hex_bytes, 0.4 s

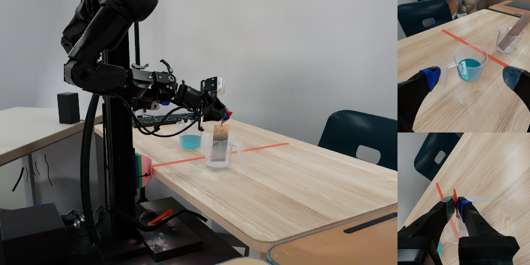R 77 217 1084, 83 44 33, -5 65 -76, 3. L -125 242 1404, 93 25 -28, -29 -1 -96, 91. Camera 387, 0 24 97, 100 0 0

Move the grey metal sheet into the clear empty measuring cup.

7F480F7E87D38057FF6F5800800800800800800000
